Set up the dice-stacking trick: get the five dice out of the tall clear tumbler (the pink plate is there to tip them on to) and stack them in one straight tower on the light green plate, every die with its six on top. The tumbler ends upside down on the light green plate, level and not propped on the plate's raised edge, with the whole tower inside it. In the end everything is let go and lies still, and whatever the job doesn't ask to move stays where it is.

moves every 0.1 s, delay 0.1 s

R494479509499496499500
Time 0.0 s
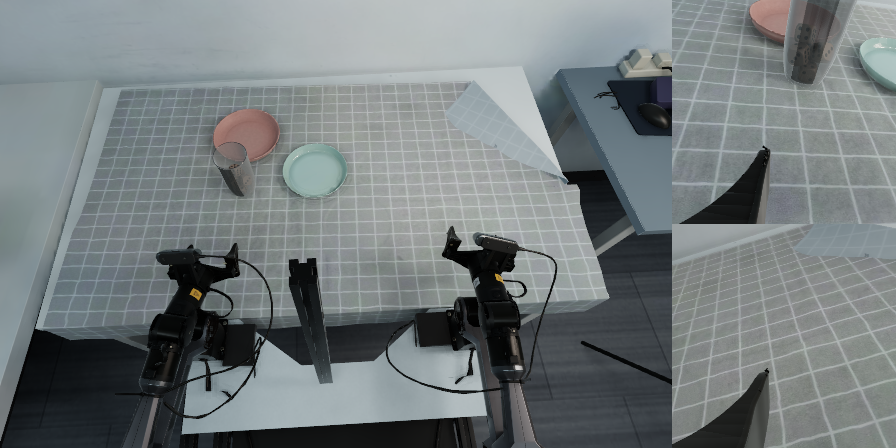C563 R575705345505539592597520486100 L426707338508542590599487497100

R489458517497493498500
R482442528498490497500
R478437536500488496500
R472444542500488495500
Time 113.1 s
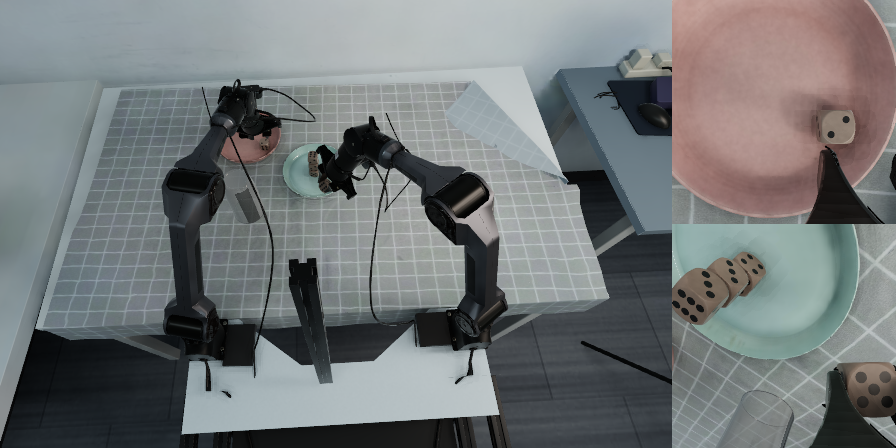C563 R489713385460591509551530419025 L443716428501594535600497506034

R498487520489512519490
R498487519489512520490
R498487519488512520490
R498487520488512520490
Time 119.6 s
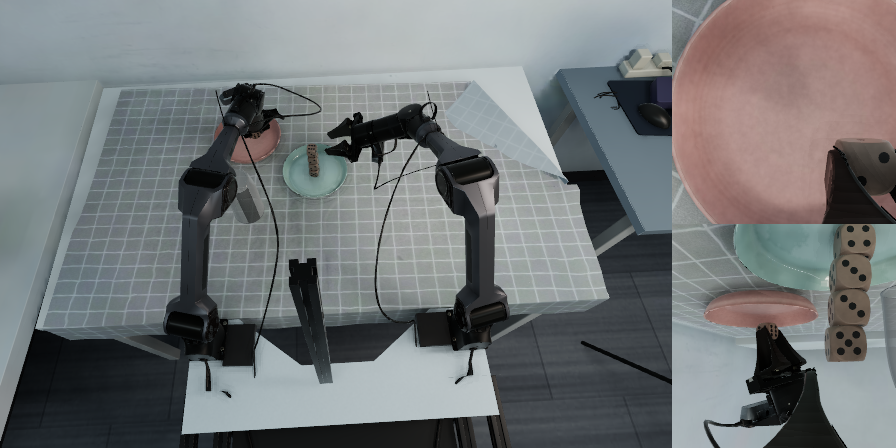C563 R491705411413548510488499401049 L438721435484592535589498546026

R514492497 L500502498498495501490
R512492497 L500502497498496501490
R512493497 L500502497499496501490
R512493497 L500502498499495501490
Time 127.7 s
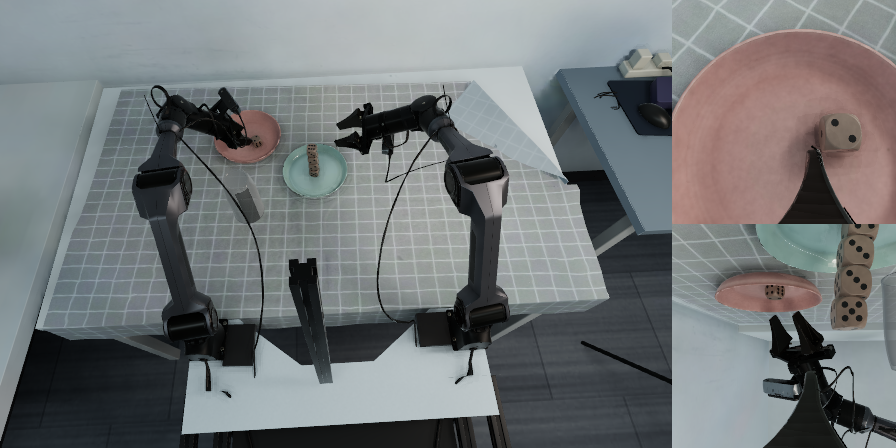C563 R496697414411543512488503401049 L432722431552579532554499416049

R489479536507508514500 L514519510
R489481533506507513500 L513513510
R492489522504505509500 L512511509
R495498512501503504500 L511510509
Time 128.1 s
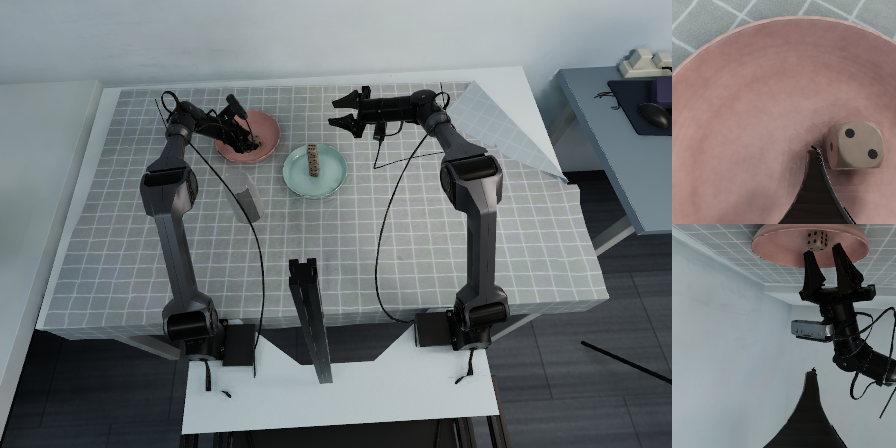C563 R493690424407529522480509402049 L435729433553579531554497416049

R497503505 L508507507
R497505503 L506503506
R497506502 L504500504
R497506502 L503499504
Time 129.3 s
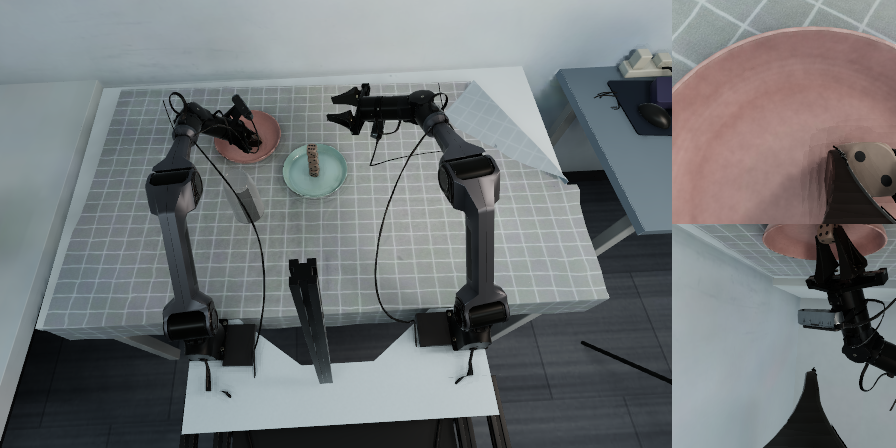C563 R492690426407527524477509403049 L437731436552579533554500416026

L500488498498499499490
L501475497497498497490
L508469496494495492490
L515466494492494487490
L520469493490492484490
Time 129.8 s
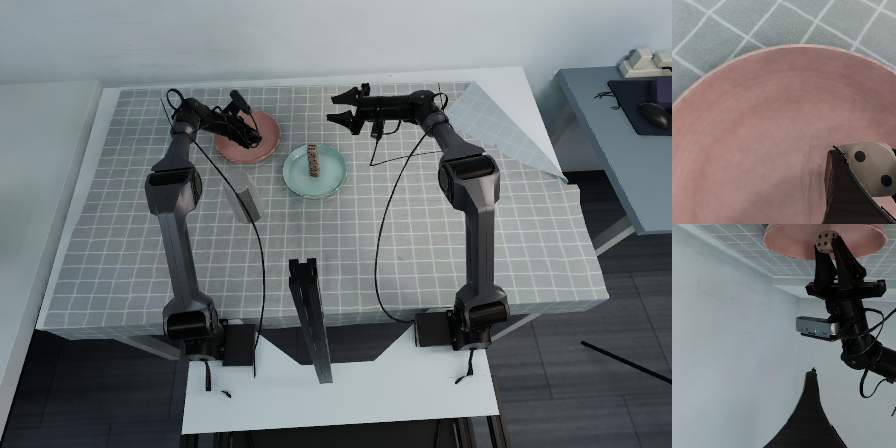C563 R492690426407527524477509403049 L438726436554578532557494418026

L524471493489491482490
L526472493489490481490
L528472493489490481490
L529473492488491481490
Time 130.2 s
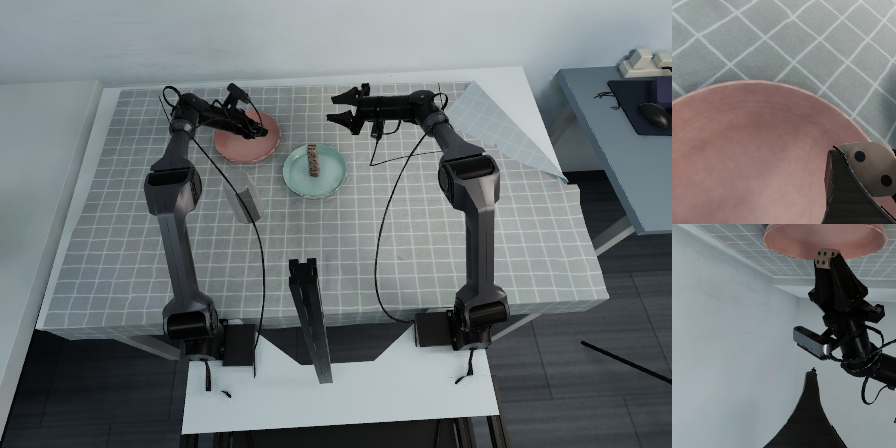C563 R492690426407527524477509403049 L445718435564570532564475427026

L530475491488491481490
L529477491488491481490
L529477492488490481490
L528477494489490481490
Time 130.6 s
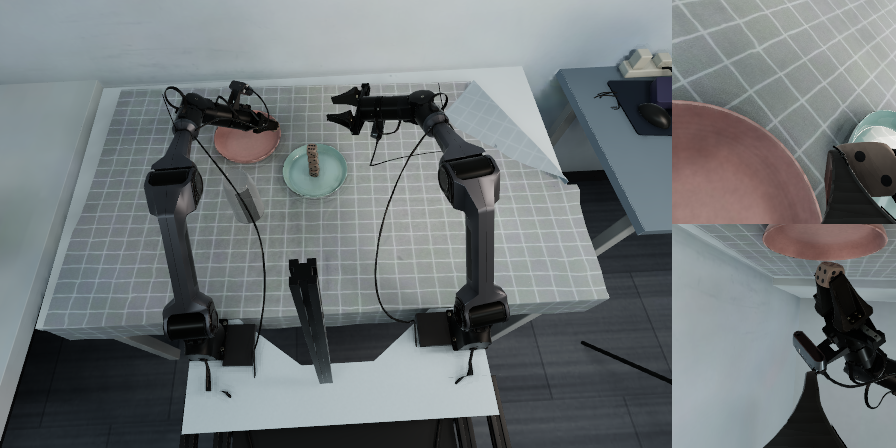C563 R492690426407527524477509403049 L454712433574560531564453439026

L527476495489489481490
L527476496489489482490
L526477496489489482490
L526477495489489482490
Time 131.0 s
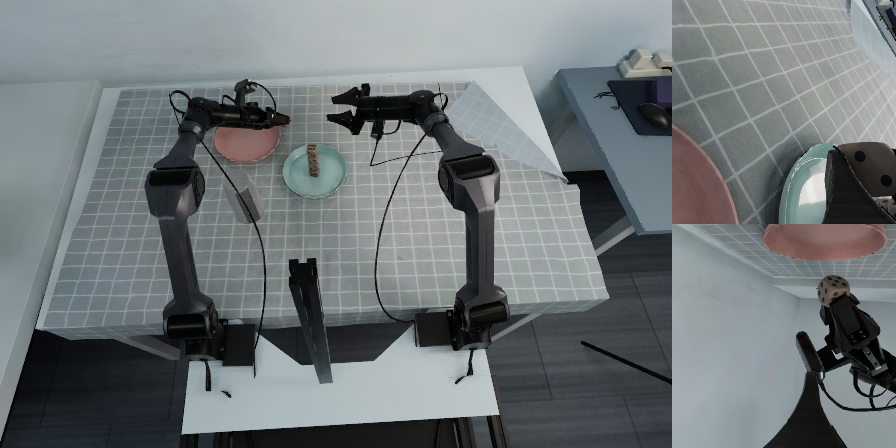C563 R492690426407527524477509403049 L463705432581548534559434454026

L526477495489489481490
L525478496490490482490
L522480497492491485490
L518483497493493488490
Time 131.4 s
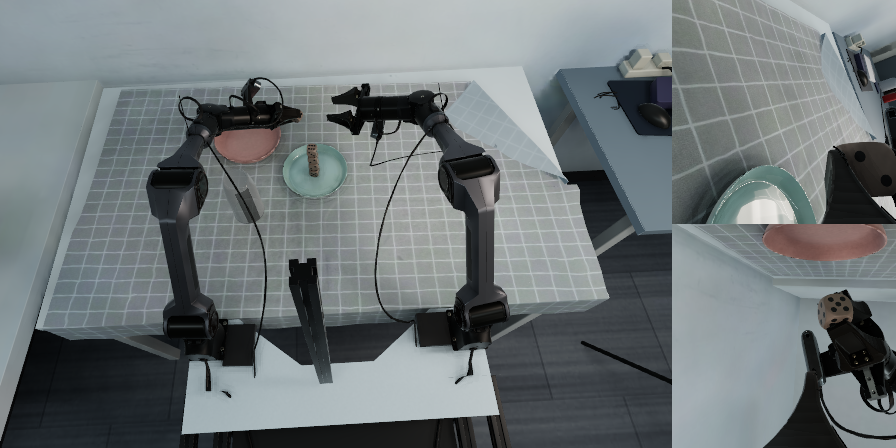C563 R492690426407527524477509403049 L472699431584537539549419470026

L510488498496495492490
L508489498497496493490
L507490498497496494490
L508490497497497494490
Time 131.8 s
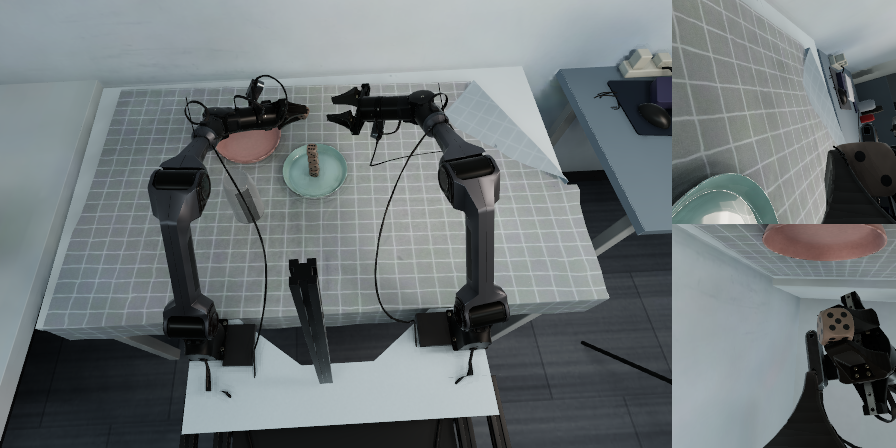C563 R492690426407527524477509403049 L476696431585531543543413477026

L508490497497497494490
L508491497497497494490
L508491497497497494490
L507492498498497495490
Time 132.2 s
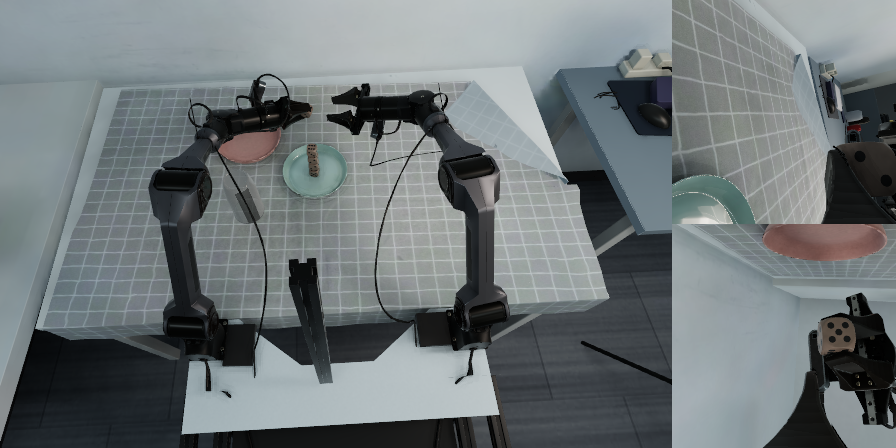C563 R492690426407527524477509403049 L478694430585527545538409482026

L504493498499498497490
L502495498
L500496498
L500496498
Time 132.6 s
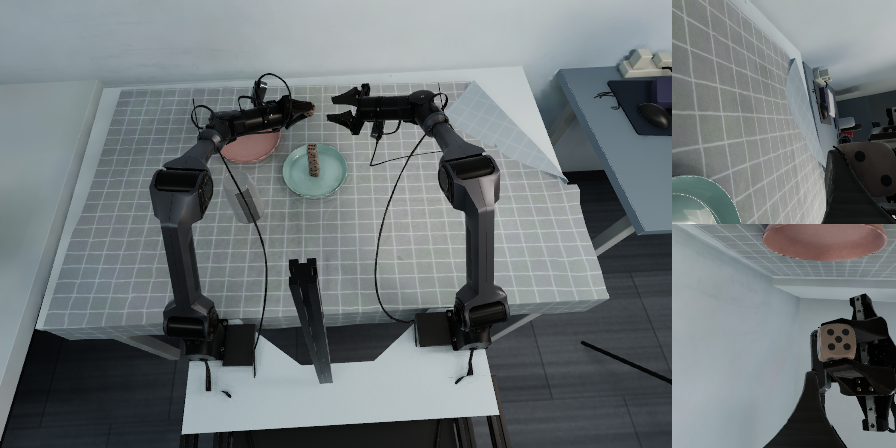C563 R492690426407527524477509403049 L480693430585525546536408484026

L500496498
L500497499
hold
hold
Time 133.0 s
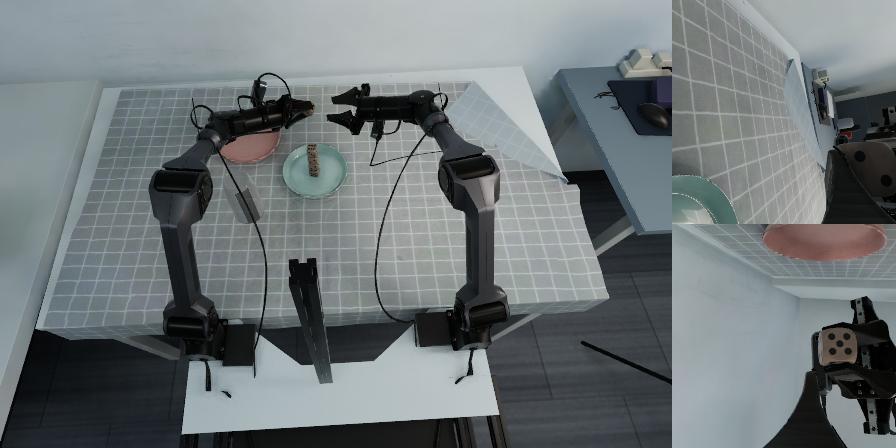C563 R492690426407527524477509403049 L480693430585525546536408484026

hold
R486502504499501501500
R471505508
R474504508
R476504507
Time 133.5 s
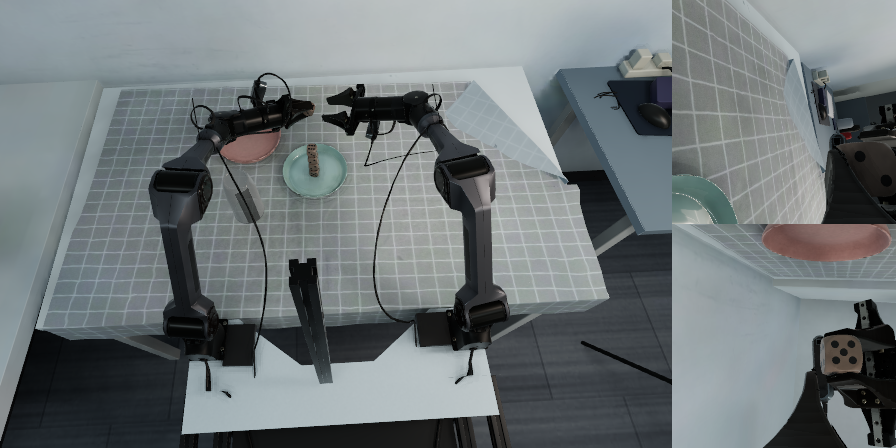C563 R488691427407527524477509403049 L480693430585525546536408484026

R480503508
R484502510
R485502508
R491501505
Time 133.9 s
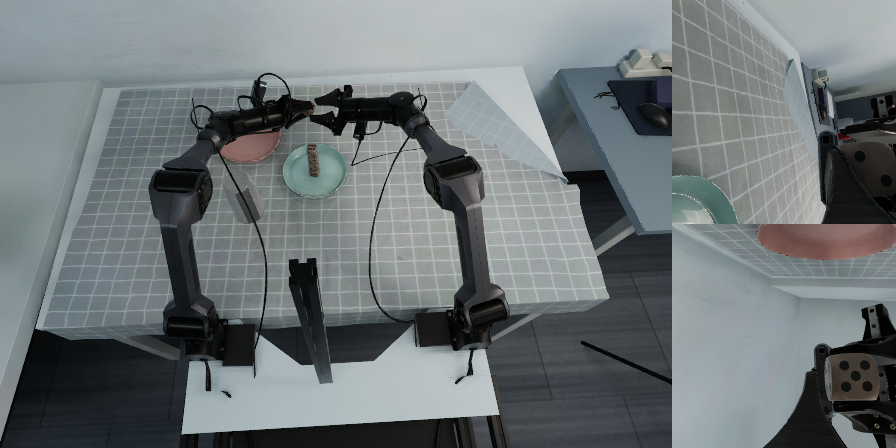C563 R481693429407526524477508403049 L480693430585525546536408484026

R496500503
R499500502
R500499503
R501500502
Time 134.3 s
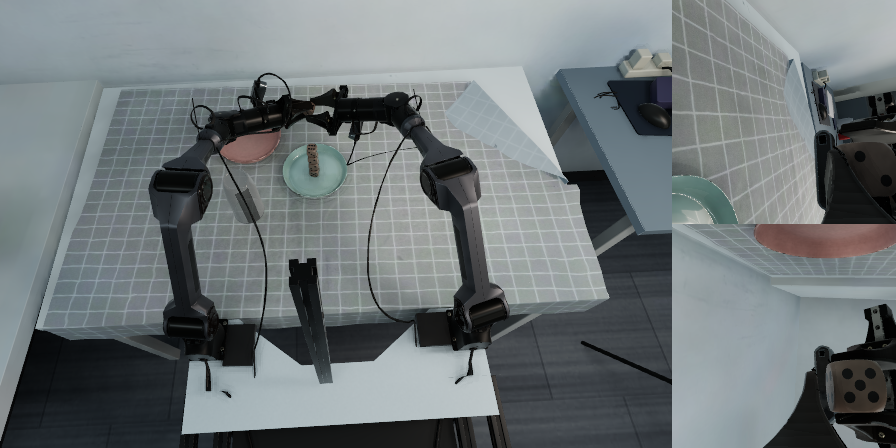C563 R479693429407526524477508403049 L480693430585525546536408484026

hold
R501501501500501500460
R501500501500501500460
R501500500500501500464
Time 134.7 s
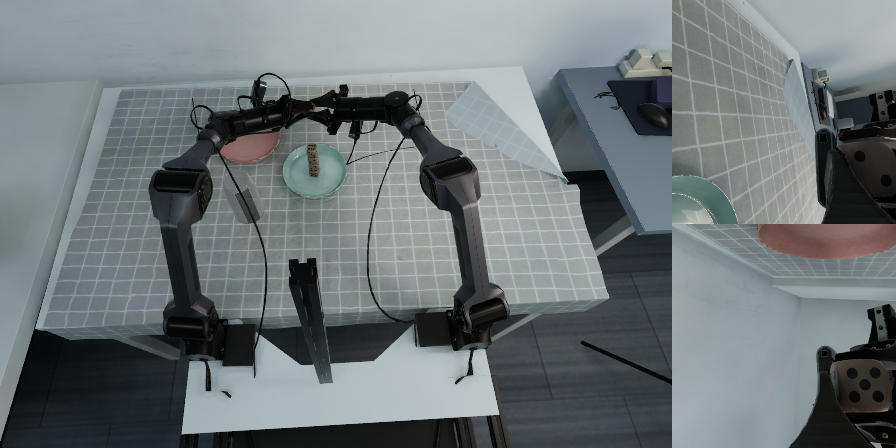C563 R479693430407527525476508403031 L480693430585525546536408484026

R500500498499500500475
R499501498499500500475
R500501499499500500475
R500500499 L500499500500500500525
L500499501500500500525
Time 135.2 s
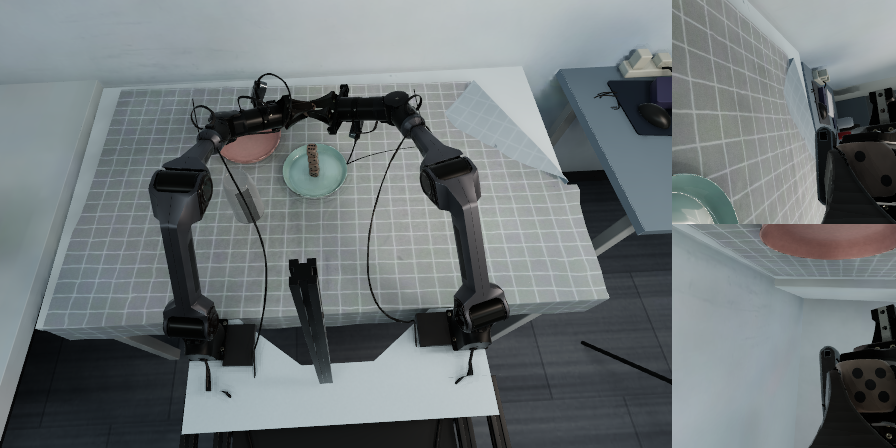C563 R479693430407527525476508403025 L480693430585525546536408484027

L500499501500500500520
R499498500
R499497500
R499497500
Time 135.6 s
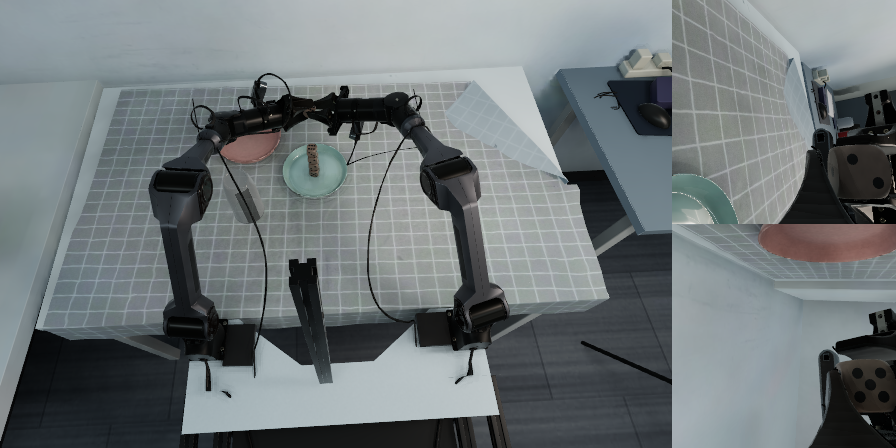C563 R479694430407527525476507403025 L480693430585525546536408484049

R500497500
R513497498500499498490 L487499497
R525496495499498496490 L474499494
R528500487497496492490 L462499491501500504500
R526506480495495488490 L454500491501499507500
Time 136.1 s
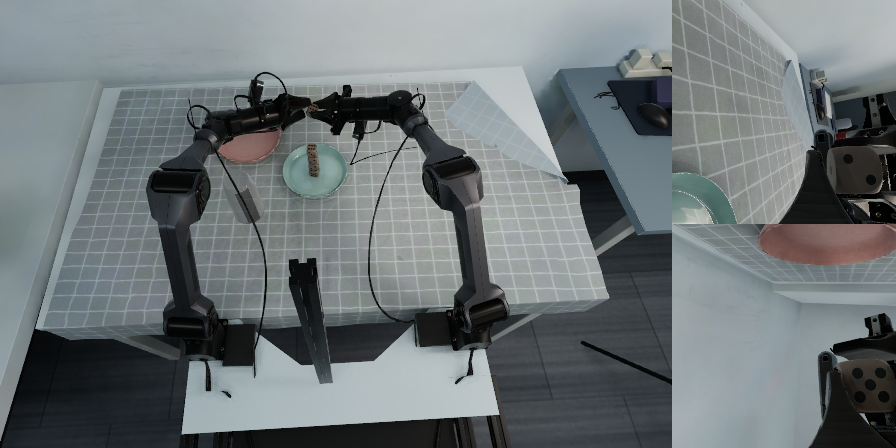C563 R482693429408530524477507403025 L476691429585524547535408484049

R518509477495494487490 L458502491502500509500
R511512473494493487490 L459502491501500509500
R507514470494493486490 L458503491501500510500
R505513471494494487490 L461504491500500509500
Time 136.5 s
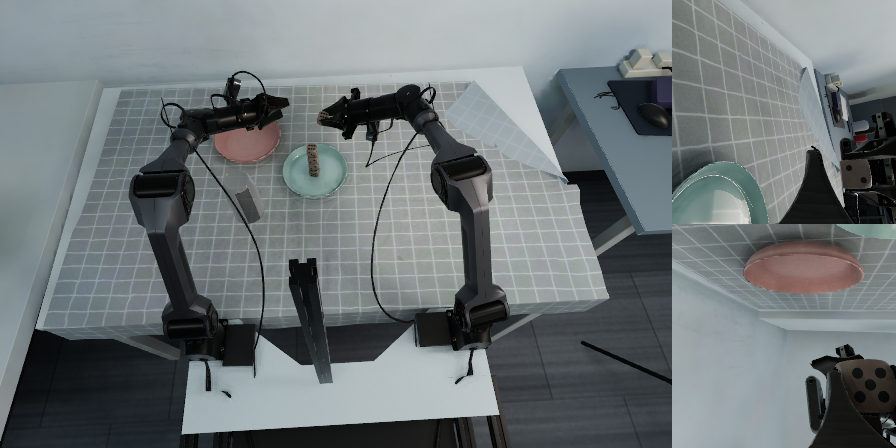C563 R488695422412543518483506402025 L462689428581530550544412482049

R504514470494493486490 L459503492500499509500
R502513470494493487490 L460503492499499508500
R502513471494494487490 L462503492499500508500
R502510479495496491490 L474503493499500505500
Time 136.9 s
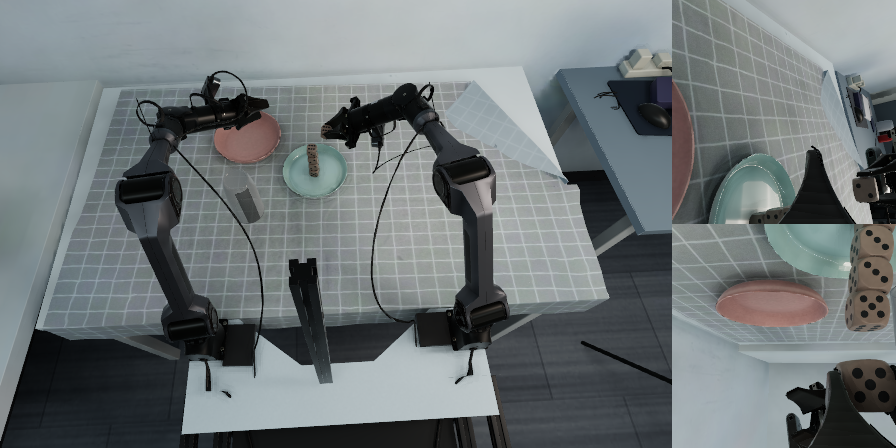C563 R490699414418557510490503401025 L449689427577537552552417482049

R502506488497497495490 L478502494500500505500
R501504493498498498490 L480500496501500504500
R501502496 L481500495501501504500
R501502497 L482500496500501504500
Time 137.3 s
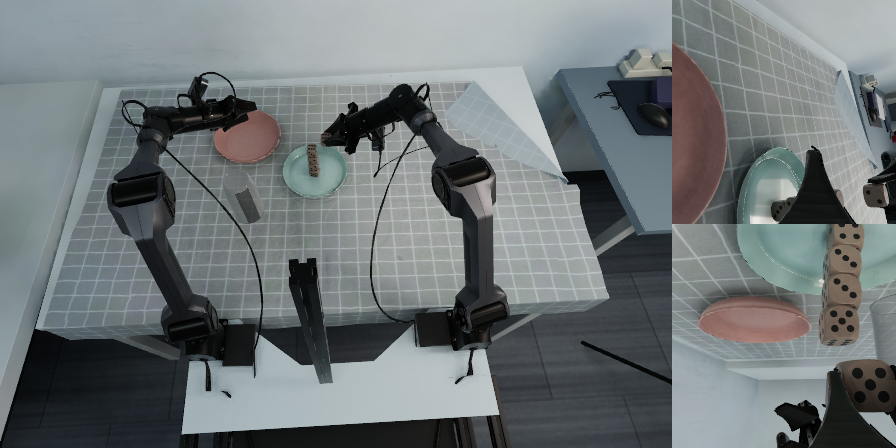C563 R490700410421561506493501400025 L442689425575541552556419483049

R501502497 L485499496501501504500
R501501497 L488499497500501503500
R501501498 L489500497500501502500
L489500497500500502500
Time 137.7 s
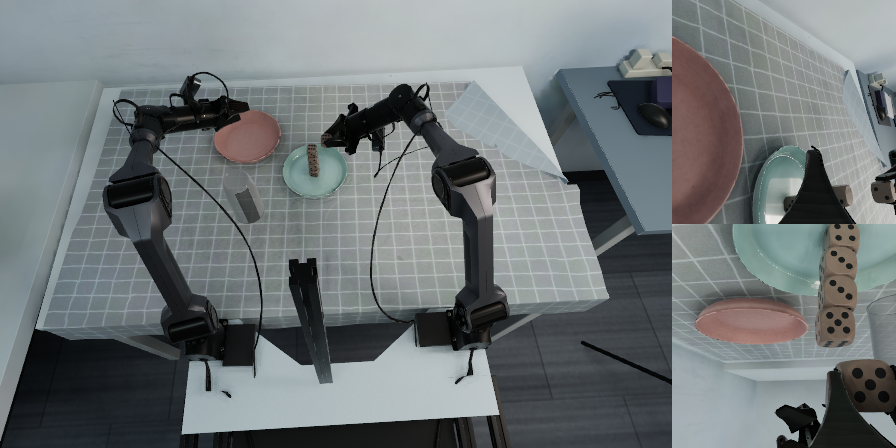C563 R490700410421562505494500400025 L438689425573543553559421482049

L488501497
L490501497500500502500
L494501497
L496501497
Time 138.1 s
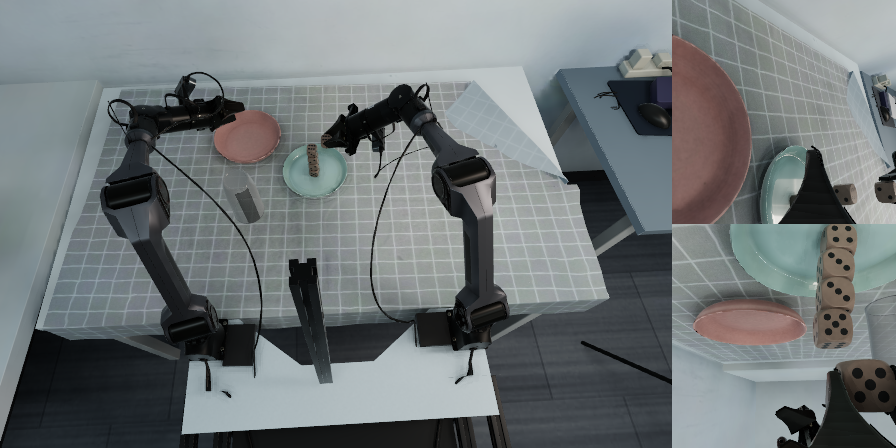C563 R490701409421562505494500400025 L435689425572544554560422483049

L498500497
L498501497
L498501497
L498501497
L499501498
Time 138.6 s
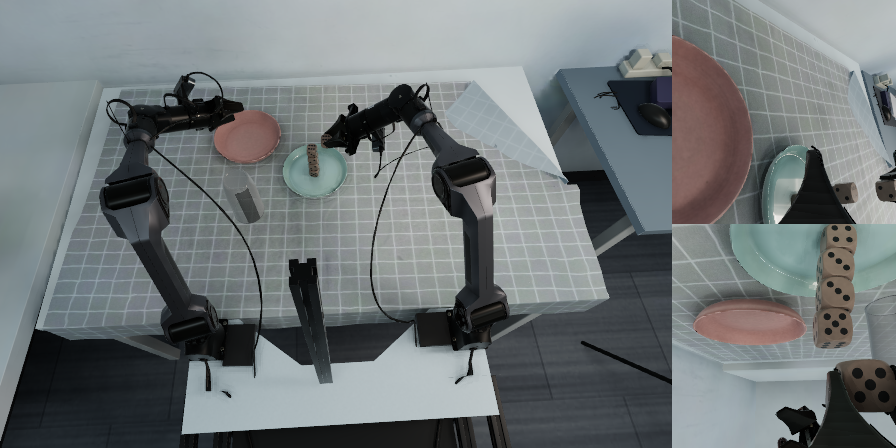C563 R490700409421562505494500400025 L434689425572545553561423483049

hold
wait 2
R491501502500502500490
R483502503501504501490
R478503504501505501490
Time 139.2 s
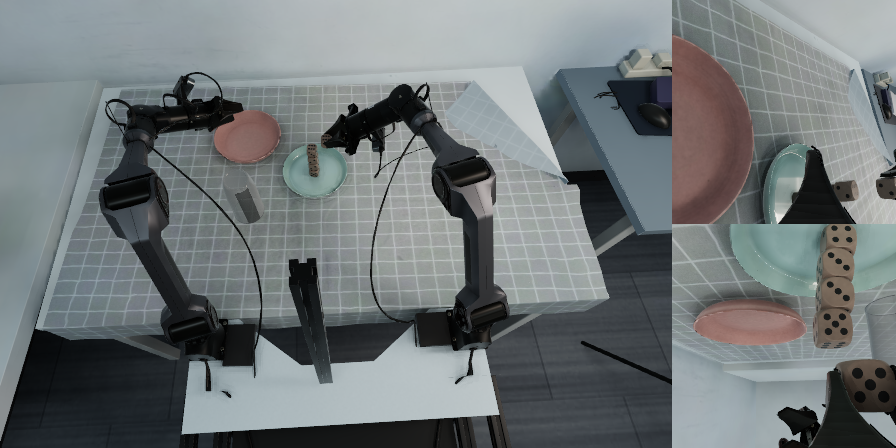C563 R490700409422562505493500400025 L434689424572545553561423482049

R479503505501504501490
R482505504500504501490
R485506504500503501490
R487507506501504501490
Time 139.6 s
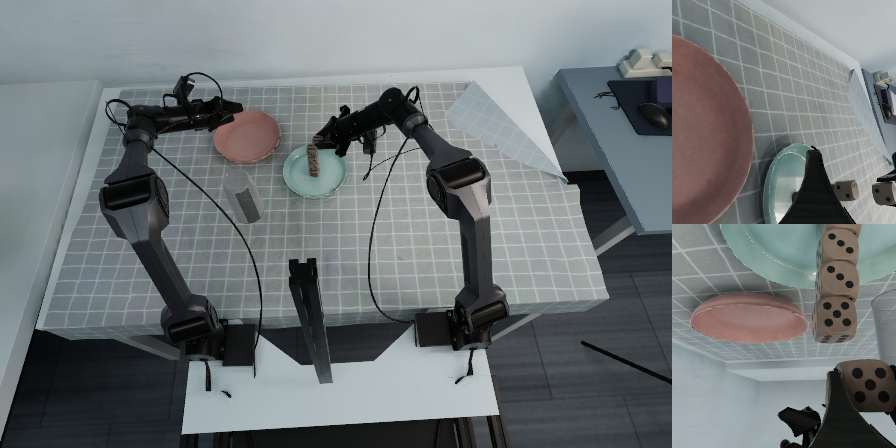C563 R484701409422562507491500400025 L434689424572545553561423482049

R487508505501503501490
R488508505500503501490
R490509503
R492510502
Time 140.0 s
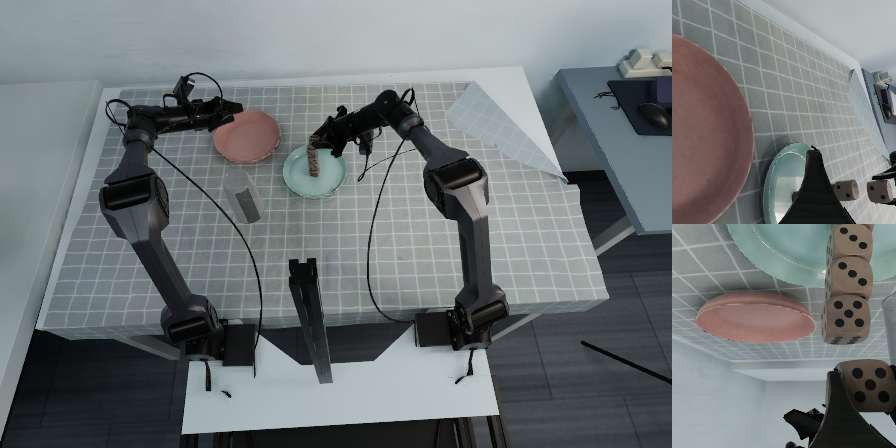C563 R482702410422562510489502401025 L434689424572545553561423482049

R494508503
R495508503
R495507502
R496507502
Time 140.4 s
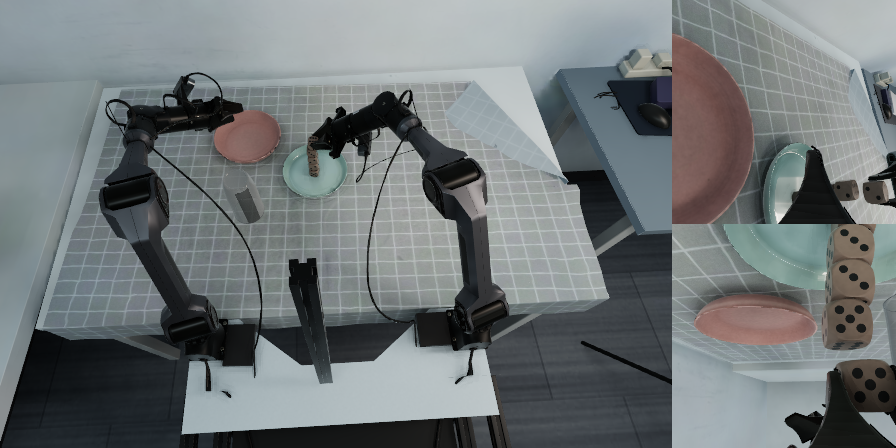C563 R482703410422562510488501401025 L434689424572545553561423482049

R496506502
R495506502
R495505502
R495505502
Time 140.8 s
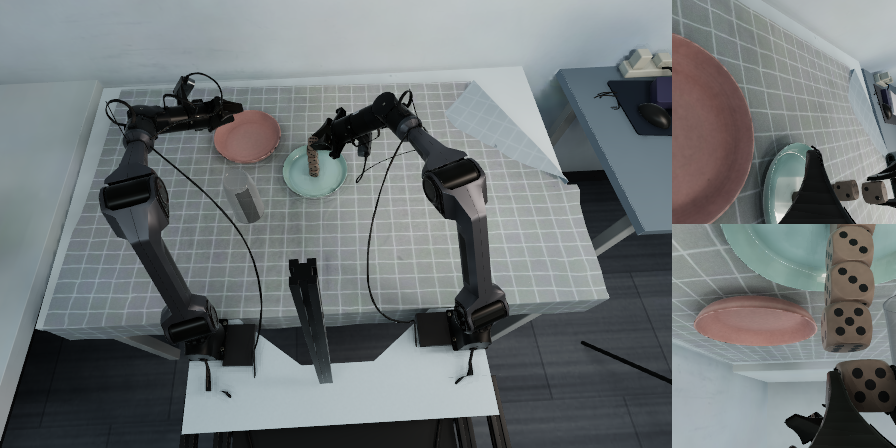C563 R481703410422562510488501401025 L434689424572545553561423482049

R496504502
R497502501
hold
hold
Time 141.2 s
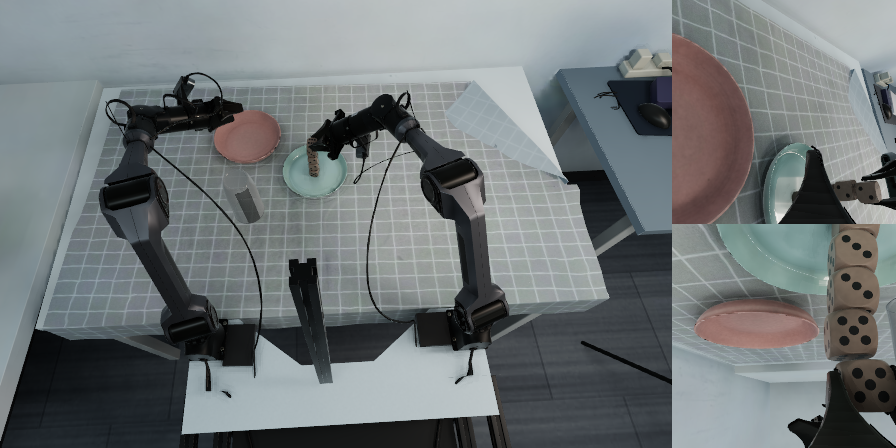C563 R481705410422561511487500401025 L434689424572545553561423482049

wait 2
R499500500
R498500500
R499501500
R499502501
hold
R500502501
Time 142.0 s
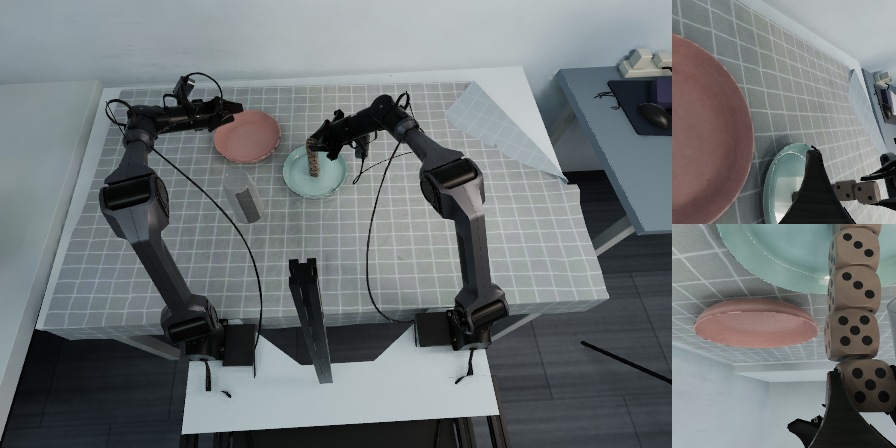C563 R480705410422561511487500401025 L434689424572545553561423482049

hold
hold
R500500500501500500508
hold
hold
